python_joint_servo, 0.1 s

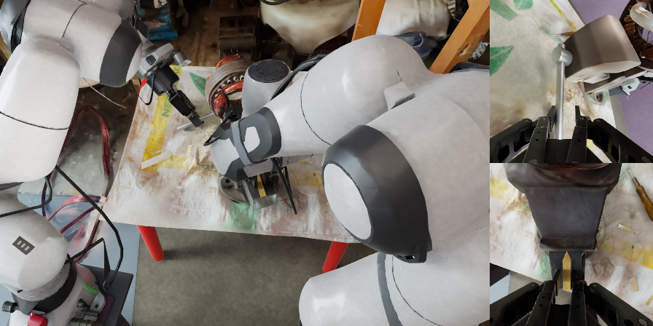R joints 17 -7 20 -157 7 150 4, 316 -69 100, 0 1 -100, 46 -89 -1, 22. L joints -20 49 26 -98 -62 87 98, 506 133 35, -44 -74 -51, -67 -11 73, 34. Camera -225 -139 993, 54 11 -83, 19 -98 0
right.servo_j([0.300, -0.126, 0.354, -2.745, 0.114, 2.626, 0.065])
right.gripper.move(0.022)
left.servo_j([-0.355, 0.856, 0.461, -1.718, -1.081, 1.522, 1.713])
left.gripper.move(0.034)

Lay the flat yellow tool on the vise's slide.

right.servo_j([0.294, -0.109, 0.359, -2.745, 0.090, 2.639, 0.076])
right.gripper.move(0.030)
left.servo_j([-0.394, 0.754, 0.504, -1.830, -1.085, 1.555, 1.529])
left.gripper.move(0.035)
